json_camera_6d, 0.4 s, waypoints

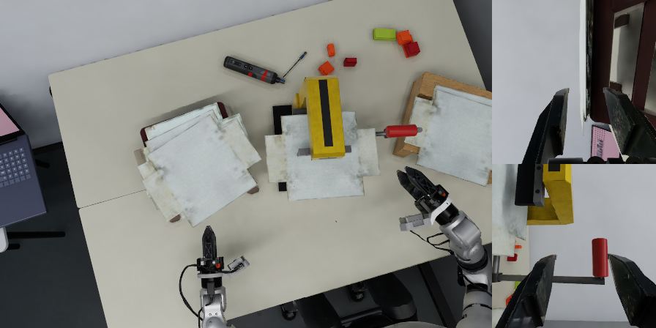R 340 19 983, -68 -73 12, -1 -16 -99, 49. L -89 158 1094, -7 -99 14, 0 14 99, 34. Camera 1261, 0 -14 -99
{"right": {"position": [0.340, 0.019, 0.983], "rotation": [-0.737, 0.669, -0.098, -0.011, -0.157, -0.988], "gripper": 0.049}, "left": {"position": [-0.089, 0.158, 1.094], "rotation": [0.998, -0.070, 0.009, 0.001, 0.137, 0.991], "gripper": 0.034}}

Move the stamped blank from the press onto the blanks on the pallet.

{"right": {"position": [0.329, 0.099, 1.030], "rotation": [-0.703, 0.703, -0.108, 0.003, -0.149, -0.989], "gripper": 0.042}, "left": {"position": [-0.089, 0.158, 1.094], "rotation": [0.998, -0.069, 0.009, 0.001, 0.137, 0.991], "gripper": 0.034}}
